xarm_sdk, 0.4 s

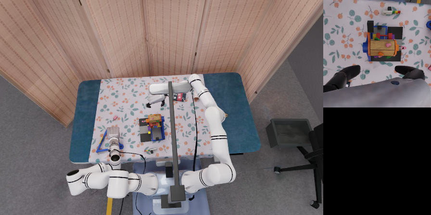R 443 48 326, -19 0 -98, -7 100 2, 61, tips -11 88 132, -21 137 151, -26 82 95, -39 82 75, -56 86 66. L 343 334 97, 6 -24 -97, 99 12 3, 28, tips 16 93 115, 38 125 140, 39 81 90, 54 82 79, 65 87 60. Camera -110 31 1359, 46 -1 -89, -7 -100 -2
right.set_servo_cartesian([442.6, 48.2, 325.7, 178.9, -10.8, -175.8])
right.set_gripper_position(510)
right.move_thumb(-10.5, 87.7, 132.1)
right.move_index(-21.0, 136.9, 150.6)
right.move_middle(-26.5, 81.8, 94.8)
right.move_ring(-39.4, 82.2, 75.4)
right.move_little(-56.5, 86.4, 66.4)
left.set_servo_cartesian([343.1, 333.6, 97.1, 178.4, 14.2, 96.4])
left.set_gripper_position(232)
left.move_thumb(15.7, 93.5, 115.4)
left.move_index(37.8, 125.0, 139.9)
left.move_middle(38.9, 81.3, 89.9)
left.move_ring(54.2, 82.1, 78.7)
left.move_little(65.0, 87.1, 60.2)

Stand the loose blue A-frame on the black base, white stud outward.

right.set_servo_cartesian([442.7, 48.1, 325.6, 178.9, -10.8, -175.7])
right.set_gripper_position(563)
right.move_thumb(-10.4, 88.2, 131.6)
right.move_index(-21.0, 136.1, 150.6)
left.set_servo_cartesian([321.4, 370.4, 85.2, 178.3, 2.4, 97.1])
left.set_gripper_position(284)
left.move_thumb(15.6, 93.6, 115.1)
left.move_index(37.8, 124.6, 139.8)
left.move_ring(54.2, 82.1, 78.6)
